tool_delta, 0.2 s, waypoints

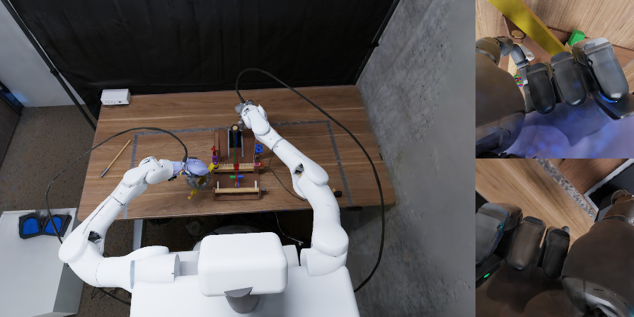R 32 1180 854, 25 97 0, 5 -1 -100, 74, tips -71 -124 237, -69 -211 237, -27 -148 136, -6 -149 133, 15 -156 127. L -140 1171 507, 5 97 -25, 50 19 84, 0, tips -45 169 221, -48 175 224, -23 156 128, -5 159 123, 14 165 116. Camera 1304, 0 87 48, 100 0 0

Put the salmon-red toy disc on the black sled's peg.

R526497518499500497512t498505499i497493499m500500500 L500500500t500500500i500500500r500500500
